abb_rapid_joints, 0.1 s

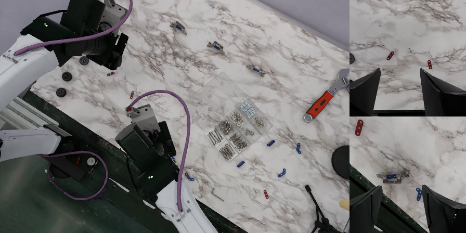R joints 71 102 72 -33 10 18, 150 63 81, 32 36 -88, 76 -64 2, 58. L joints 1 81 61 -43 0 0, 307 313 125, 46 1 -89, 2 -100 0, 57. Camera 149 -12 770, 15 10 -98, 52 -85 -1
T_ROB_R: MoveAbsJ [70.8,102.3,71.8,-32.6,10.3,18.2], vmax, fine, tool0;
T_ROB_R: g_MoveTo 57.7;
T_ROB_L: MoveAbsJ [0.9,80.8,60.7,-43.0,0.4,0.2], vmax, fine, tool0;
T_ROB_L: g_MoveTo 57.5;

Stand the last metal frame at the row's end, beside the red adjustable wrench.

T_ROB_R: MoveAbsJ [72.1,101.7,70.2,-30.2,9.0,17.7], vmax, fine, tool0;
T_ROB_R: g_MoveTo 58.3;
T_ROB_L: g_MoveTo 57.9;
